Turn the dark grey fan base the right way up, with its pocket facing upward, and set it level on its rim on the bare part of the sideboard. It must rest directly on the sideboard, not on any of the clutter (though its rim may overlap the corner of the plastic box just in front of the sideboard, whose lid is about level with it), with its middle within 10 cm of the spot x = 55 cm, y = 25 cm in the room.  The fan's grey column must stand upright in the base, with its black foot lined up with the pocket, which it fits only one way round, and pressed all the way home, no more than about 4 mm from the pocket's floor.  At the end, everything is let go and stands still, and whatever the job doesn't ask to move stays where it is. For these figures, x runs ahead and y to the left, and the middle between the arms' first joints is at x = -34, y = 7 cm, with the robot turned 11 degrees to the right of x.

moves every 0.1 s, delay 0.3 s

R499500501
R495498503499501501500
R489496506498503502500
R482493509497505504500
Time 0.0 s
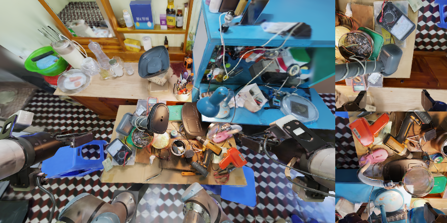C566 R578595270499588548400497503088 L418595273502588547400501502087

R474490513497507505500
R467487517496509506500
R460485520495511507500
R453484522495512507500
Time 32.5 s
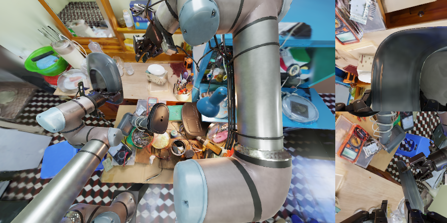C566 R467576351434575505433444451030 L422618342525552581405499530073

R493493513514497499500 L489515509494507514490
R493493514514497500500 L488516509494507514490
R493493514514496500500 L488517509494508514490
R492492514515496500500 L487518510493509515490
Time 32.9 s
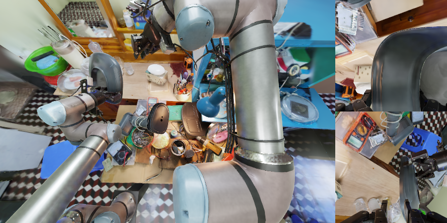C566 R466574355434574513434451443030 L419622344523559577407489536073

R493493512514497499500 L489516509494508513490
R493493511513497499500 L488516509494508513490
R494493510511498499500 L488516510493509513490
R495494509511498499500 L488517510493510514490
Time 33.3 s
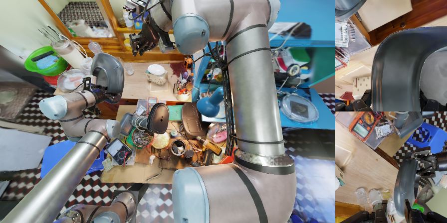C566 R464573358434572519436458435030 L417626346520566572412480543073

R496494508509498500500 L489515509494509512490
R497495506507499500500 L489515509493509513490
R497496505506499500500 L488516509493510513490
R498497504505499500500 L487517510492511513490
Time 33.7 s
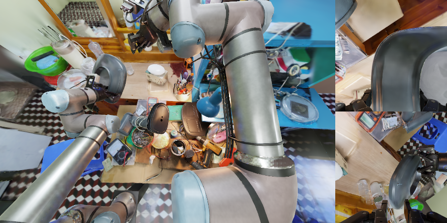C566 R462571361434571525437466430030 L414630348518572567418474550073

R498497503504499500500 L489515509493510511490
R499498502 L488516509493510511490
R499498501 L488516509493511511490
L487517510492512512490
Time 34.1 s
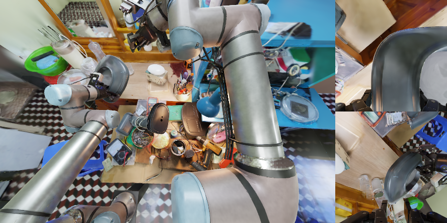C566 R462571362433569528438469428030 L412634350515578561425468559073

L489515509493510510490
L489515509493511510490
L488516509492512510490
L488517510492513511490
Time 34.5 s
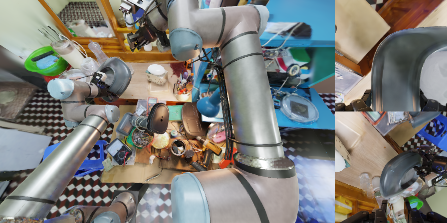C566 R461570363433569529438471427030 L409638352513583555434466567073

L489515509493511510490
L489516509492512509490
L488516509492512509490
L488517510491513509490
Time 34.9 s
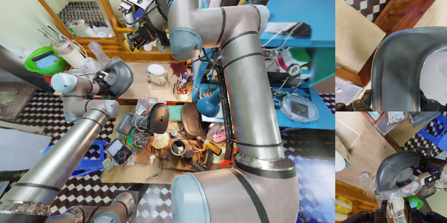C566 R461570363433569529438471427030 L407642354511587548444465575073

L489515509492512508490
L489515509492513508490
L488516509492513508490
L487517509491514508490
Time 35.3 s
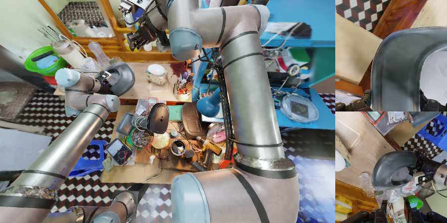C566 R461570363433569529438471427030 L404646356508591541455467583073

L489515508492512507490
L490516508492511506490
L490517509493511506490
L490518509493511505490
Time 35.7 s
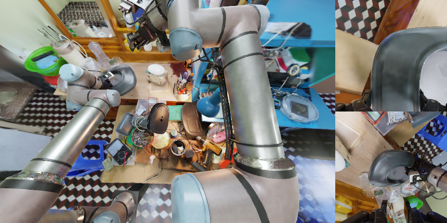C566 R461570363433569529438471427030 L402650358506594534466470589073

L490519509493511505490
L491521509494509504490
L493522509495507503490
L494523509496506503490
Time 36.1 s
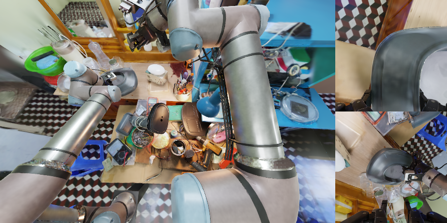C566 R461570363433569529438471427030 L400654360505596527477474594073

L494523508497505502490
L494522508498504502490
L495522507498503501490
L496521506
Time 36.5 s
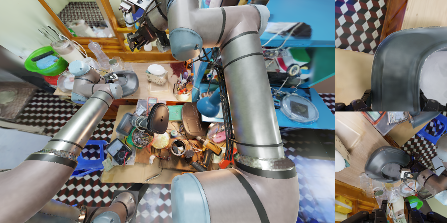C566 R461570363433569529438471427030 L398659362503597523484478596073

L497519506
L498518505
L498516505
L498515505
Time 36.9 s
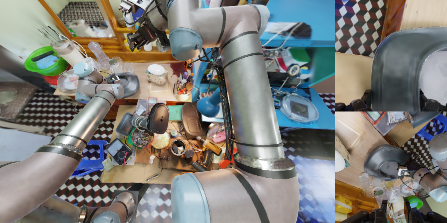C566 R461570363433569529438471427030 L397664364503598521487480597073

L498514504
L498512503
L498511502
L499510501
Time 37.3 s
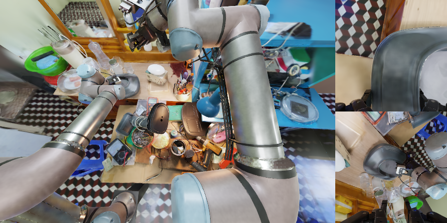C566 R461570363433569529438471427030 L397668365503598520487480597073

L499510501
L499509501
L499509501
L499508501
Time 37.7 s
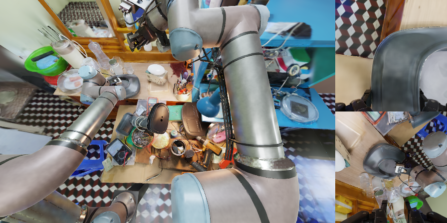C566 R461570363433569529438471427030 L397670365503598520487480597073

L499508501
L499507500
L499507500
L499506500
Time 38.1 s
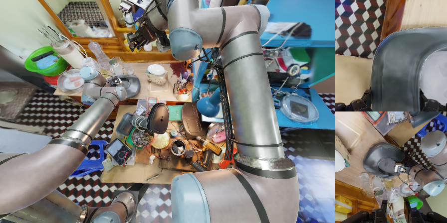C566 R461570363433569529438471427030 L397672366503598520487480597073

L499505500
L499505500
L499505500
L499505500
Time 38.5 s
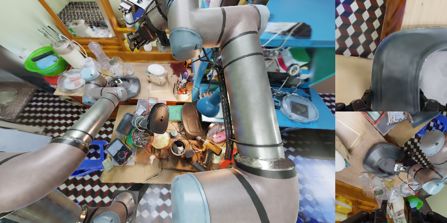C566 R461570363433569529438471427030 L397673366503598520487480597073

L499505500
L499505500
L499505500
L499504500
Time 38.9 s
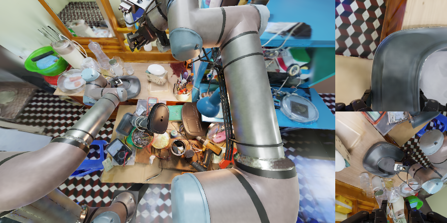C566 R461570363433569529438471427030 L397675366503598520487480597073

L499503500
L499503500
L500502500
hold
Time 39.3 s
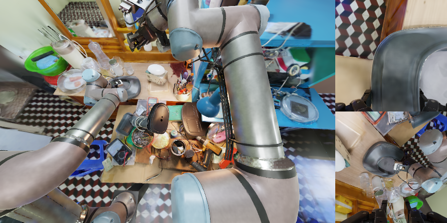C566 R461570363433569529438471427030 L397676366503598520487480597073

hold
hold
hold
hold
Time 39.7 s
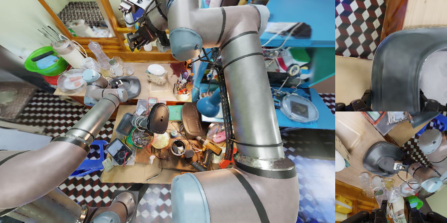C566 R461570363433569529438471427030 L397676366503598520487480597073

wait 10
L500499500
L499495499500501501514
L499492499
L499486498500501501514
L499480497500500500514
L500477497500500500513
L501477494500501499500
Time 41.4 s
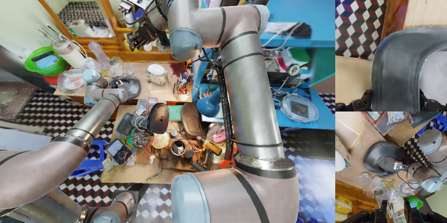C566 R461570363433569529438471427030 L396676365503598520488481597074

L502477492
L504477491499502499500
L504477490499503498500
L504481490499503499500
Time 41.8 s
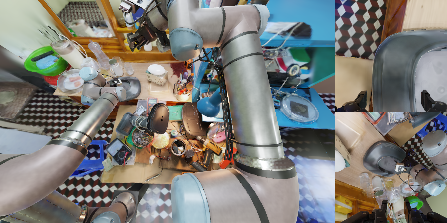C566 R461570363433569529438471427030 L397671364503598520488481597087

L506482489498503498500
L507483488498504497500
L509484486497505497500
L510484485497506496500
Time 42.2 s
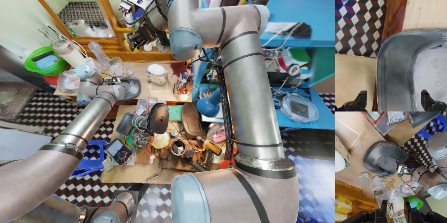C566 R461570363433569529438471427030 L398666362504598519490481598087

L510484484497506496500
L509486486498505497500
L510487485498505496500
L511489484497506496500
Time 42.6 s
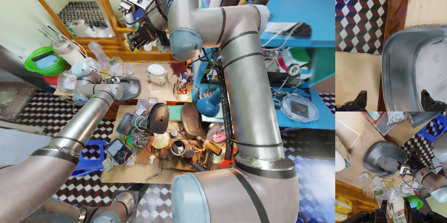C566 R461570363433569529438471427030 L400662359507598517493484598087

L512491482496507495500
L513491481496507495500
L514492481496508495500
L514491480496508495500
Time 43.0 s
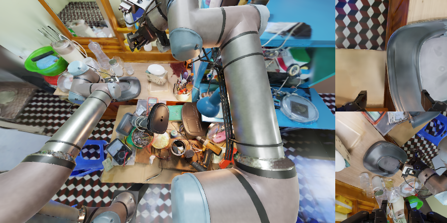C566 R461570363433569529438471427030 L402659356511598515497486599087

L512493483497507496500
L513493483496507496500
L513494482496507496500
L514494481496507495500
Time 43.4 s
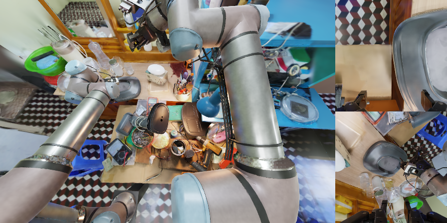C566 R461570363433569529438471427030 L405657351516598510503489599087

L515494481496508495500
L515493480496508495500
L516493480496508495500
L514494482496507495500
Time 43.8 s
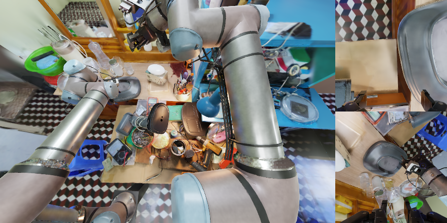C566 R461570363433569529438471427030 L408655347520598506508492599087

L514495482496507495500
L514496482496507495500
L515497481496507495500
L516497480496508495500
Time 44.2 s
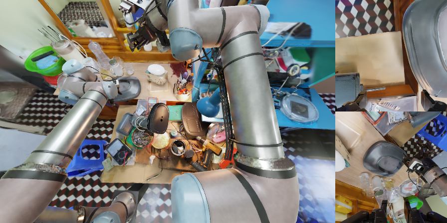C566 R461570363433569529438471427030 L412654343524597502514494599087

L516497480496508495500
L516497479496508495500
L514498483497507496500
L514499482497507496500
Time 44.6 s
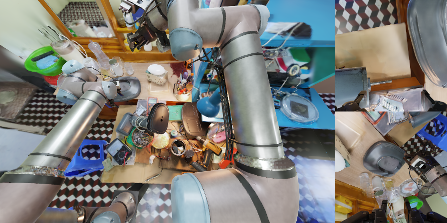C566 R461570363433569529438471427030 L415653339528596497520497598087

L514500482497507496500
L515501481496507495500
L515502480496507495500
L516502480496507495500
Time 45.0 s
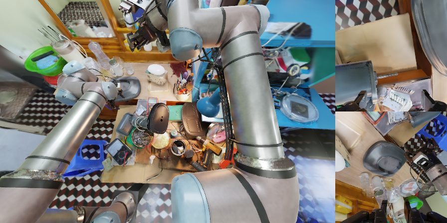C566 R461570363433569529438471427030 L418652334531595493526499597087

L516502479496508495500
L514501482496507496500
L514502482496507496494
L514502482496507496494
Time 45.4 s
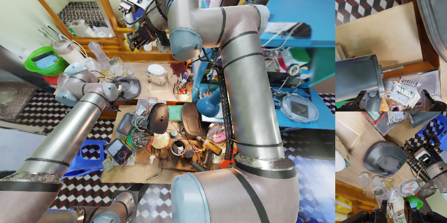C566 R461570363433569529438471427030 L422653330534593488531501595087

L514503482496507495494
L514503482497506495490
L513503483497506496500
L512503484497506496500
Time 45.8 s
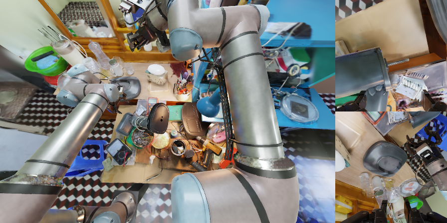C566 R461570363433569529438471427030 L425653326537591483537502593085

L511502486497505497500
L510502488498505497500
L509502489498504497500
L508502490498504497500
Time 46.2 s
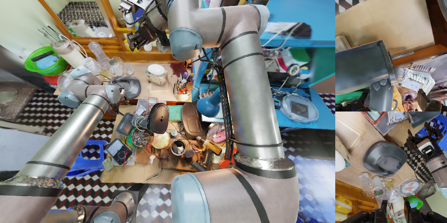C566 R461570363433569529438471427030 L428654322539590479542503591077

L508502490498503498500
L507501491498503498500
L507501491498503498500
L506501492499503498500
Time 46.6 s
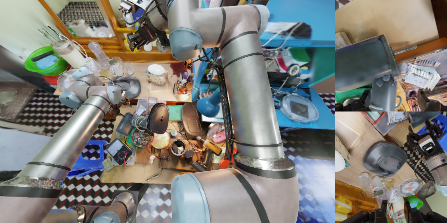C566 R461570363433569529438471427030 L430654319540588476545504589077

L505501493499503498500
L505501494
L504501494
L504501495499502499500
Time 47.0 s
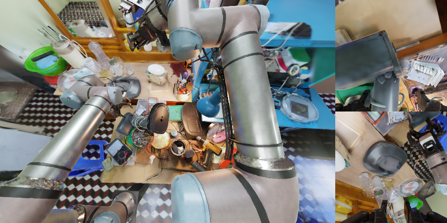C566 R461570363433569529438471427030 L432655317541587474547504588077

L504501495
L504501495
L503501496499501499500
L503501497
